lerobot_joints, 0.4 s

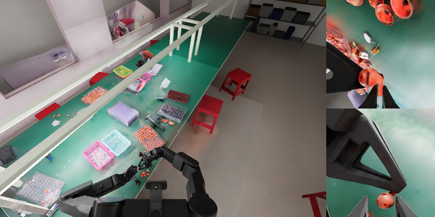R joints -50 4 76 -52 -69 63 38, 340 146 56, -48 74 -46, 86 32 -39, 28. L joints 20 -53 -61 122 -49 -40 -28, 341 180 48, 71 -30 -64, -34 64 -69, 5. Camera -76 -22 1215, 66 -1 -75, 1 -100 1
{"right_j1.pos": -49.8, "right_j2.pos": 3.6, "right_j3.pos": 76.0, "right_j4.pos": -51.7, "right_j5.pos": -69.0, "right_j6.pos": 62.7, "right_j7.pos": 37.8, "right_grip.pos": 28, "left_j1.pos": 20.1, "left_j2.pos": -52.9, "left_j3.pos": -61.2, "left_j4.pos": 121.6, "left_j5.pos": -49.0, "left_j6.pos": -39.6, "left_j7.pos": -27.9, "left_grip.pos": 5}

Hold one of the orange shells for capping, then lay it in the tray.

{"right_j1.pos": -50.7, "right_j2.pos": 4.5, "right_j3.pos": 76.1, "right_j4.pos": -51.8, "right_j5.pos": -69.6, "right_j6.pos": 62.6, "right_j7.pos": 38.1, "right_grip.pos": 28, "left_j1.pos": 19.4, "left_j2.pos": -53.2, "left_j3.pos": -61.5, "left_j4.pos": 121.2, "left_j5.pos": -49.3, "left_j6.pos": -40.3, "left_j7.pos": -28.3, "left_grip.pos": 0}
